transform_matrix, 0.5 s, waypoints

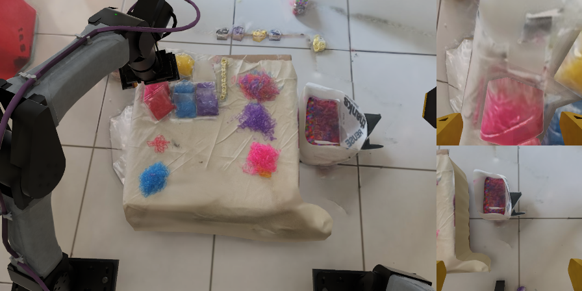R 278 -359 292, 45 -1 -89, -2 -100 0, 93. L 446 165 46, 23 6 -97, 25 -97 0, 72. Camera 70 -11 716, 31 2 -95, 4 -100 -1
right matrix: 0.890 -0.020 0.455 0.278 -0.017 -1.000 -0.010 -0.359 0.455 0.001 -0.890 0.292; gripper: 0.093
left matrix: 0.942 0.247 0.229 0.446 0.239 -0.969 0.063 0.165 0.237 -0.005 -0.971 0.046; gripper: 0.072

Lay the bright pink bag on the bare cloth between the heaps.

left matrix: 0.940 0.264 0.217 0.449 0.256 -0.964 0.067 0.166 0.227 -0.008 -0.974 0.015; gripper: 0.071
